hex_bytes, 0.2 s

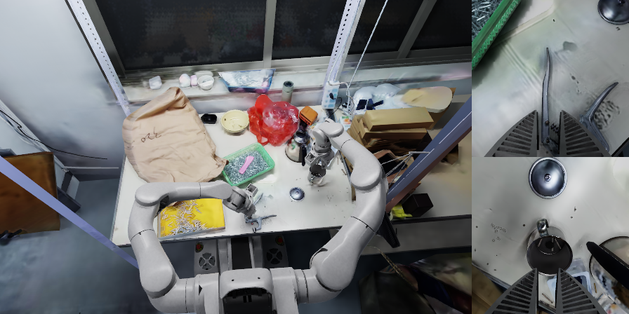R 388 1230 780, 18 97 15, -64 0 77, 25. L 32 1333 588, 19 94 27, 82 0 -58, 30. Camera 1378, -2 83 56, 100 3 0

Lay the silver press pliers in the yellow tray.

800800800800800800CBB81D7FD8687FD8027F1BF8
